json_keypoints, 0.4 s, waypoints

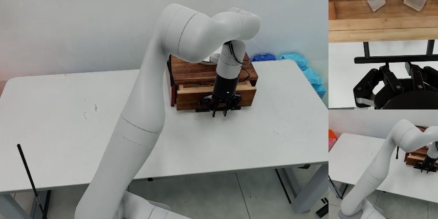R 543 -40 71, 0 0 -100, 43 -90 0, 41. Camera -194 -88 858, 64 23 -73, 35 -94 0
{"arm": {"points": [544.0, -39.8, 191.0, 530.4, -12.1, 71.1, 556.5, -67.5, 71.0]}}

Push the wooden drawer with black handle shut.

{"arm": {"points": [570.2, -26.8, 190.6, 557.3, 1.4, 70.5, 583.8, -54.6, 70.6]}}
